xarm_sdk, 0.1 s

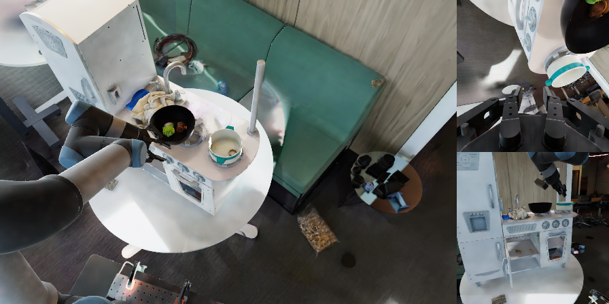R 511 75 607, 21 -73 -66, 94 -3 33, 33. Camera 52 -321 1535, 49 18 -85, 35 -94 0
arm.set_servo_cartesian([511.4, 75.5, 607.3, 153.3, 42.8, 69.5])
arm.set_gripper_position(329)

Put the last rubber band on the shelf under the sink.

arm.set_servo_cartesian([554.6, 38.8, 596.4, 163.7, 40.2, 75.9])
arm.set_gripper_position(330)
